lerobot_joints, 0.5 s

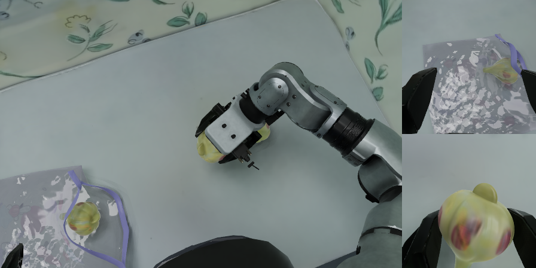R joints -59 -52 38 7 13 -1 78, 277 -70 111, -10 64 -76, 91 37 19, 55. L joints -3 48 54 -41 2 85 -83, 217 290 176, 75 -28 -60, -32 -95 5, 82. Camera 109 9 713, 30 -11 -95, -33 -94 0
{"right_j1.pos": -58.8, "right_j2.pos": -51.9, "right_j3.pos": 38.0, "right_j4.pos": 6.9, "right_j5.pos": 12.7, "right_j6.pos": -1.0, "right_j7.pos": 78.4, "right_grip.pos": 68, "left_j1.pos": -3.4, "left_j2.pos": 48.0, "left_j3.pos": 54.5, "left_j4.pos": -41.0, "left_j5.pos": 1.7, "left_j6.pos": 85.3, "left_j7.pos": -82.9, "left_grip.pos": 100}

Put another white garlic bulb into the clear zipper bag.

{"right_j1.pos": -60.4, "right_j2.pos": -48.0, "right_j3.pos": 39.6, "right_j4.pos": 7.7, "right_j5.pos": 14.1, "right_j6.pos": 2.0, "right_j7.pos": 75.6, "right_grip.pos": 60, "left_j1.pos": -3.4, "left_j2.pos": 48.0, "left_j3.pos": 54.5, "left_j4.pos": -41.0, "left_j5.pos": 1.7, "left_j6.pos": 85.3, "left_j7.pos": -82.9, "left_grip.pos": 100}
